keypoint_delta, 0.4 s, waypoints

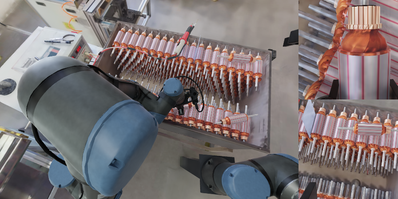R 389 309 261, 6 86 51, 99 -1 -11, 88. L 153 798 241, 27 96 2, 12 -1 -99, 48. Camera 793, -4 94 34, 100 4 0

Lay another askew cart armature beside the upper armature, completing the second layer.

L500498499497501543506499464
